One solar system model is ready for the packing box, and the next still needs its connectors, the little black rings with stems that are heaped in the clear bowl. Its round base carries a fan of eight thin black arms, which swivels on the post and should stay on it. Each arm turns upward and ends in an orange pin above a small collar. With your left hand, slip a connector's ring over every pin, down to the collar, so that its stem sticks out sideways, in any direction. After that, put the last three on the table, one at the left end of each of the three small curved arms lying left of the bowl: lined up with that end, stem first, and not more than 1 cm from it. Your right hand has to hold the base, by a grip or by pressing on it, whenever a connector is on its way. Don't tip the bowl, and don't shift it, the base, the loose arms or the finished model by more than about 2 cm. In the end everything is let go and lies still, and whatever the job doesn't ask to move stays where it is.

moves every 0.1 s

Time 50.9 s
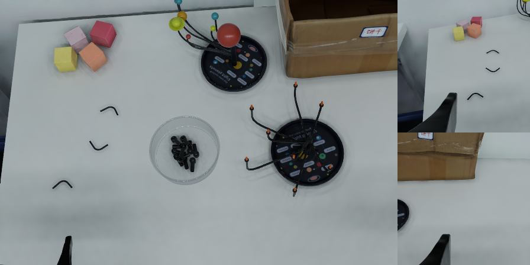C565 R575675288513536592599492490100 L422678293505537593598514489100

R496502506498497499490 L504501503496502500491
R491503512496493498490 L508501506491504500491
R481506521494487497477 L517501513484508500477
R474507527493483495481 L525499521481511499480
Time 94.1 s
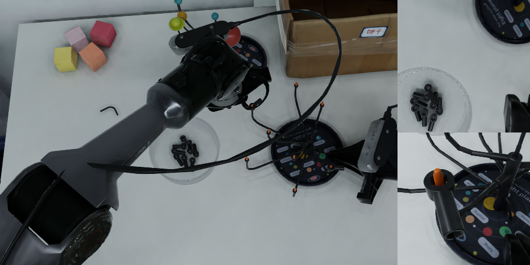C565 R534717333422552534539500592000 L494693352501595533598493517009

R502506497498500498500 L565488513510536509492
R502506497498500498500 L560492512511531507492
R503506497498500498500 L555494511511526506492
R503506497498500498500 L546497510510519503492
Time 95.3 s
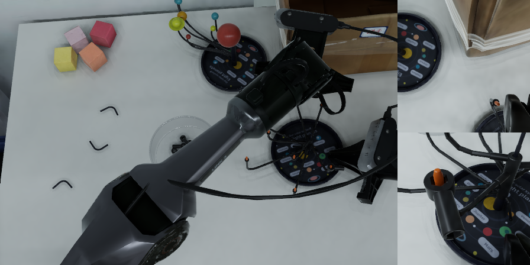C565 R534717333422552534539500592000 L523694358513589545596500471009

R502506497498500498500 L500497499
R502506497498500498500 L501497499
R502505497 L500498499
R502505497498500498500 L500498500
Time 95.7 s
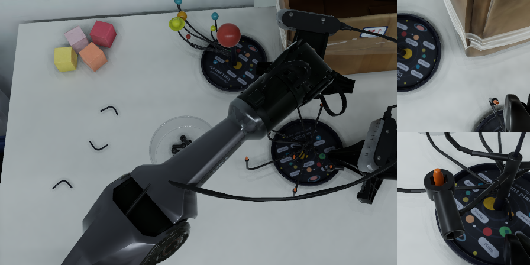C565 R534717333422552534539500592000 L524694357513588545596501471009

R502506497498500498500
R503506497498500498500
R503506497498500498500
R502505497498500498500 L497499502
R502505497498500498500 L493500504
R502505497 L491501505
R502506497498500498500 L492500507
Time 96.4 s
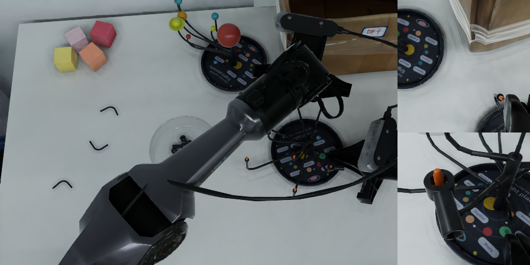C565 R534717333422552534539500592000 L522695357511589544595502470009

R502506497498500498500 L493498508
R503505497498500498500 L495498507
R503506497498500498500 L497499506
R502506497498500498500 L499500505
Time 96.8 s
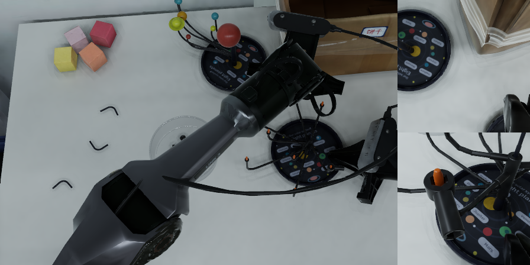C565 R534717333422552534539500592000 L520696358511589544596502471009

R502505497 L500499504
R502505497498500498500 L500497503
R502506497498500498500 L500497503
R502506497498500498500 L500497503
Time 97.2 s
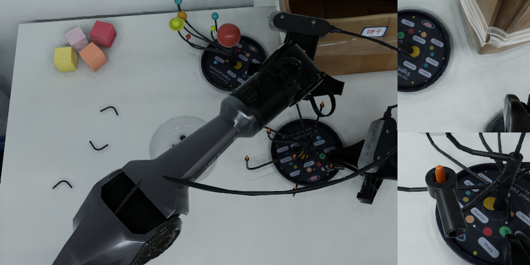C565 R534717333422552534539500592000 L520696358512589544596502470009

R503505497498500498500 L500496503
R503505497498500498500 L499497503
R502506497498500498500 L499497502
R502506496498500498500
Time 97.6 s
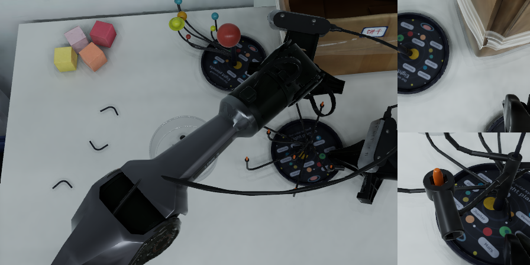C565 R534717333422552534539500592000 L521696359513588545595501470009

R502506497498500498500
R502506497498500498500
R502505497498500498500
R502505497498500498500 L500502500
R503506497498500498500 L500504500
R503506497498500498500 L500505500
R502505497498500498500 L500506500
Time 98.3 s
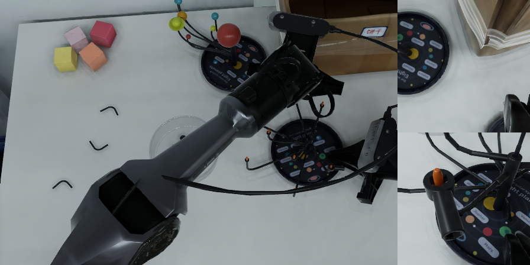C565 R534717333422552534539500592000 L520697359513588545595501470009

R502505497 L501506500
R502505497 L501505500
R502506497498500498500 L500505501
R502505497 L500506501
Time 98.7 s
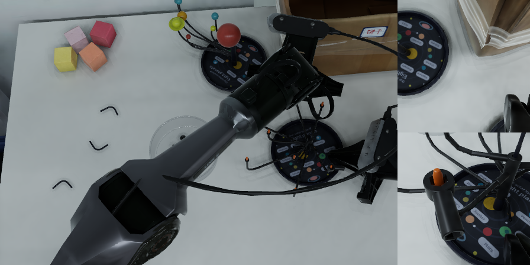C565 R534717333422552534539500592000 L520698359513588545595501470009

R502505497 L500506500
R503506497498500498500 L500506500
R503506497498500498500 L500506500
R503506497498500498500 L500504500
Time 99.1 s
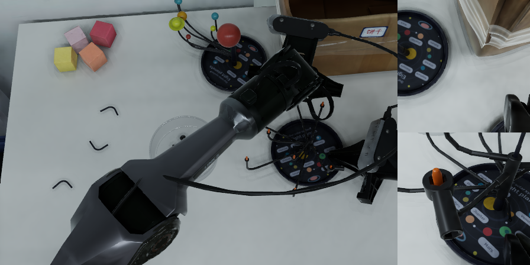C565 R534717333422552534539500592000 L521699359513588545595501470009

R502506497 L499504500
R502506496498500498500 L499504500
R502506497 L500503500
R502506497 L500502500
R502506497498500498500 L500502500
R502506497498500498500
R502506497498500498500
R502506497498500498500
R503506497498500498500
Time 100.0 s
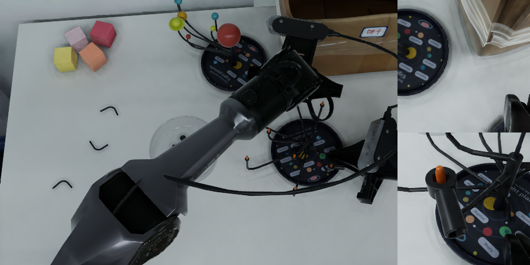C565 R534717333422552534539500592000 L520699359513588545595501470010

R503506497498500498500
R502506497498500498500
R502506497498500498500 L500500499500500500514
R502506497 L500500499500500500508
R502506497 L499493500
R502506497498500498500 L499486500
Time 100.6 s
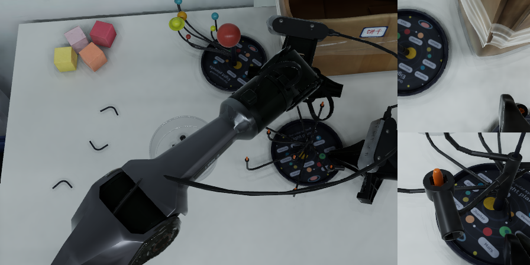C565 R534717333422552534539500592000 L521699359513588546596501471018

R503506497498500498500 L489481495497497500500
R503506497 L479480490494494501500
R502506497498500498500 L462486482489487499500
R502506497 L449491476486481497500
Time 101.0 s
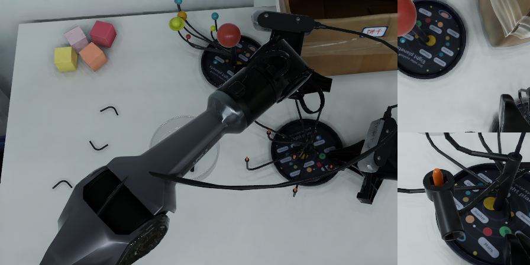C565 R534717333422552534539500592000 L515694357509590542597501476018

R502506497 L440498472483473494492
R502506497498500498500 L437503471482467492492
R502506497498500498500 L438509471482463492500
R503506497498500498500 L439513470482461492500
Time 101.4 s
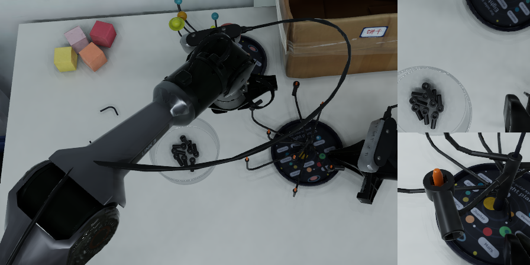C565 R534717333422552534539500592000 L493695349501597526599496511010

R503506497 L446518472484464494500
R502506497498500498500 L453522474485467496500
R502506497 L468524481488475498500
R502506497 L480525486490481498500
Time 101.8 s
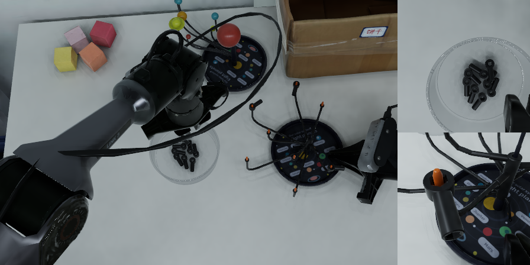C565 R534717333422552534539500592000 L474703342496600508586499551010

R502506497498500498500 L491520491493489499500
R502506497498500498500 L496518494494493499500
R502506497498500498500 L499513495496496499500
R503506497498500498500 L501507495497498499500
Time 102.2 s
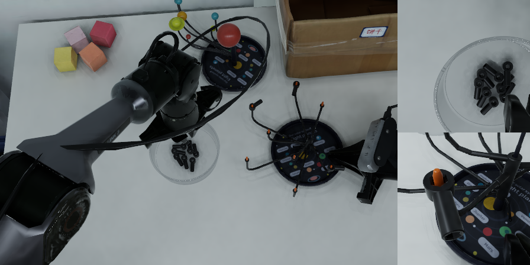C565 R534717333422552534539500592000 L473707341496600503582502557010

R503506497498500498500 L502503496
R502506497498500498500 L501503497
R502506497498500498500 L501503497
R502506497498500498500 L501503497
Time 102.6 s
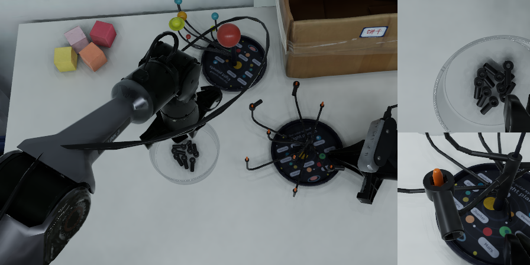C565 R534717333422552534539500592000 L473708340496600503582502558010

R502506497498500498500 L501502497
R502506497498500498500 L501501498
R503505497498500498500
R503506497498500498500
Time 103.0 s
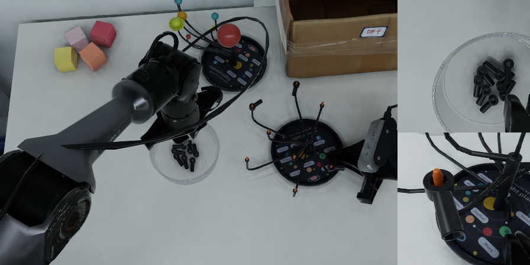C565 R534717333422552534539500592000 L473708340497600502581502558010

R502506497498500498500
R502506496498500498500
R502505497 L499504501
R502506497498500498500 L499507502
R502506497498500498500 L498511502
R503505497498500498500 L498512503
R503505497 L499513503
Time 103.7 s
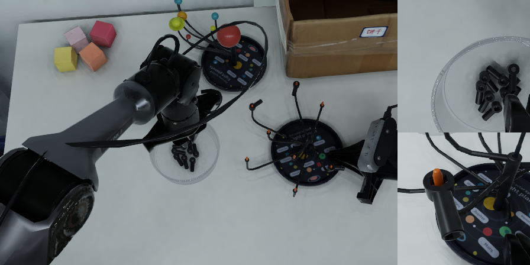C565 R534717333422552534539500592000 L473711340496600501581502558009

R502506497498500498500 L499514503
R502506497498500498500 L500511502
R502505497 L500508502
R502506497498500498500 L500504502
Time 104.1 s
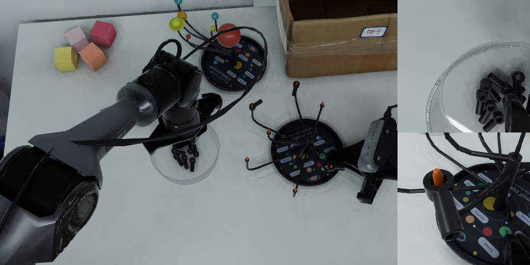C565 R534717333422552534539500592000 L472715341496600501581502558009

R502506497498500498500 L500502501
R503506497
R503506497498500498500
R502506497498500498500
R502506497
R502506497
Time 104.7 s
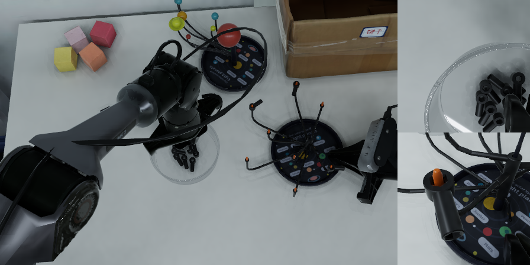C565 R534717333422552534539500592000 L473715341496600501581502558009

R502506497498500498500
R502506497498500498500 L499502501
R503506497498500498500 L499505502
R503506497498500498500 L499506502
R502505497498500498500 L499507501
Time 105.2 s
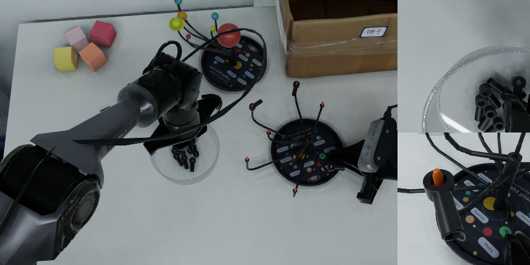C565 R534717333422552534539500592000 L472716341497600502581502558009

R502505497498500498500 L500505500
R502506497498500498500 L500503500
R502506497
R503506497498500498500
R503505497498500498500
R502505497
R502506497498500498500
R502505497
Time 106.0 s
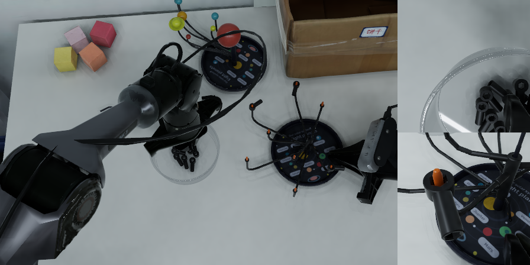C565 R534717333422552534539500592000 L472718341497600501581502558009

R503505497498500498500 L500499500500500500491
R502506497498500498500 L500499500500500500491
R502506497498500498500
R502505497
R502505497498500498500
R502506497498500498500
R503505497
R503505497498500498500
R503505497498500498500
R502505497
R502505497
R502505497
R502506497498500498500
R502506497 L500493500
R502505497 L500485500
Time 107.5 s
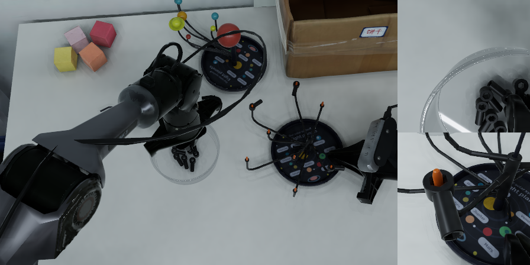C565 R534717333422552534539500592000 L472718341496600501581502558005

R502506497 L502472501502504499496
R503506497498500498500 L504459501505508498496
R503506497 L516448503509518496496
R502506497 L526443503511527496496
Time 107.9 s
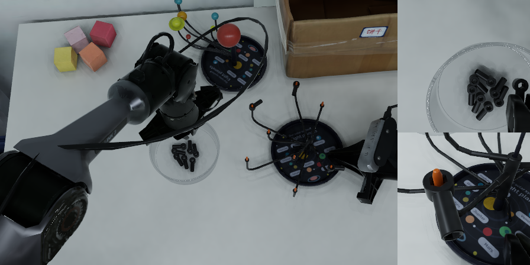C565 R534717333422552534539500592000 L474706343500600508587496548005

R502506497 L543448502512538497496
R502506497 L554452502513545498496
R502506497 L561462503513549500496
R502506497 L564469502513550501496
